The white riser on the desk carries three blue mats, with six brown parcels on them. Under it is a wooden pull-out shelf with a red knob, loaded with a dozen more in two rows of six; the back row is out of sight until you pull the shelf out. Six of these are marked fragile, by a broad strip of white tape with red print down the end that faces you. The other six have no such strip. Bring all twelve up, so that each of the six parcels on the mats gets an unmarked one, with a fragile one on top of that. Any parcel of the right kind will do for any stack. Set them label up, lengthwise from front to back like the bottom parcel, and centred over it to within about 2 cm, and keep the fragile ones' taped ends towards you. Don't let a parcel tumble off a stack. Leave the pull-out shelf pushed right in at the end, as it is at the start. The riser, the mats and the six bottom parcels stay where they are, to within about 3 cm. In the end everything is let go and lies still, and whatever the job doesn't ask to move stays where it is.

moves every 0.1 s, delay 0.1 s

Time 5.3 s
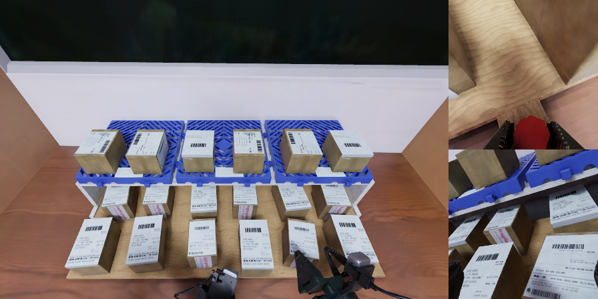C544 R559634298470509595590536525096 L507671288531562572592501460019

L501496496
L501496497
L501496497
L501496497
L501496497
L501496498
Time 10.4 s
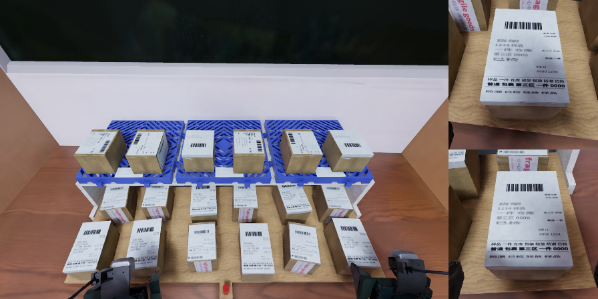C544 R596644293501555584600498499096 L451645288491555583599496513096

R503526523490504502500 L498522522495505505500
R503528522494505502500 L499524523495506505500
R504528521497505502500 L501524522495507504500
R504526518501505502500 L503523522495508504500
R502524516504504503500 L502523522495507504500
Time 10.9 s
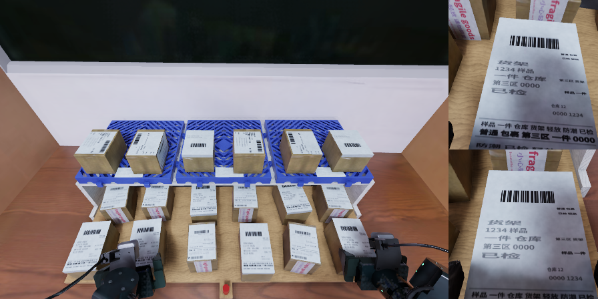C544 R597653305501558582600498501096 L449651300488555583599496516096

R500518507502503504500 L502521519495506503500
R498512500499502504500 L502519516496506503500
R499504499 L503512509497505502500
L503506503498504502500
L502500500499504502500
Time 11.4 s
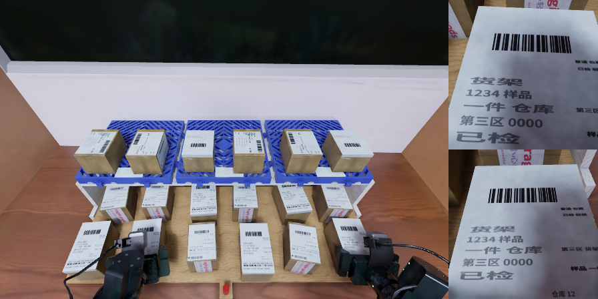C544 R598658308502555584600500498096 L449659307490559580599499514096

R499502499 L502497501501503502500
L502497501501503502500
L502497501
L502498501
L501498501
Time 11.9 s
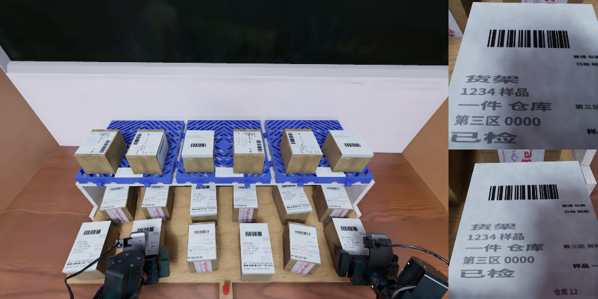C544 R597658308502555583600500498096 L449660307490559580599500512096

L501498500
hold
hold
hold
hold
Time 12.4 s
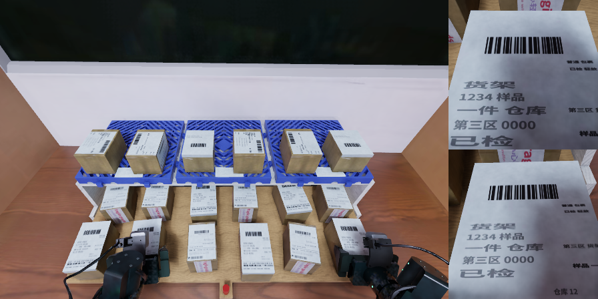C544 R597658308502555583600500498096 L449659308491558581599501510096

R500499500500500500460 L500501500499499500460
R500499500500500500460 L500501500499499499460
R500499500500500500460 L500501500500500499460
R500499500500500500460 L500501500500500499460
R499488500500500500460 L501490500499500499460
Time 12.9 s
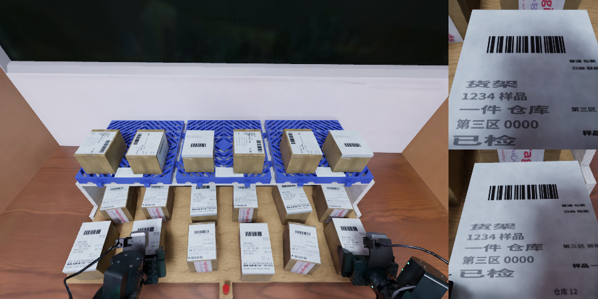C544 R597658308502555583600500498078 L449659308491558581599501511077

R498476499500501500460 L502478501499500500460
R493450500 L509452506501501499490
R491426504504501499490 L516430511504502499490
R490404511509501496490 L523408520509503498490
R493388519513501494490 L527390528515503496490
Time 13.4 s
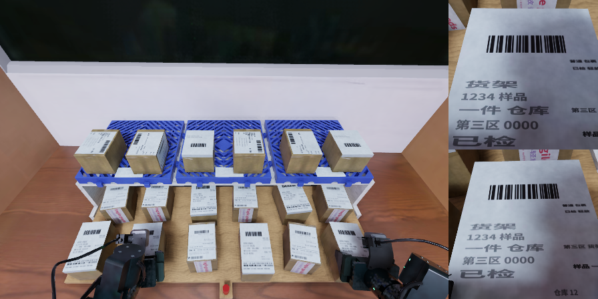C544 R591651303499565576600506497077 L451653304492569572600505507077

R490385523514501494490 L526384531517502496490
R488389523512501496490 L524391528514501497490
R485394525511501497490 L524399528512500498490
R485398529511502497490 L524400530512500498490
R484402534511502498490 L525401536513500497490
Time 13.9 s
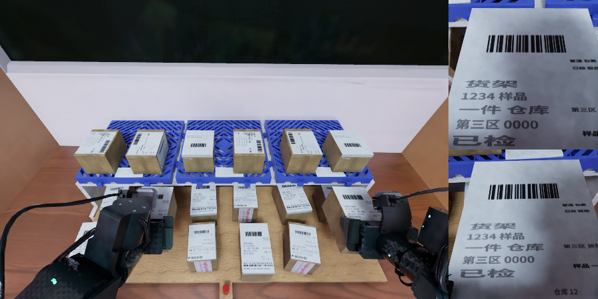C544 R583612312498561579600502502077 L464615314499565576600503499077

R484405537510503498490 L525402539513500497490
R484411546510503499490 L525410546513500498490
R483417553510504499490 L525416552512500498490
R483430561508504499490 L523429561511499498490
R483440566507505499490 L522438566511499499490
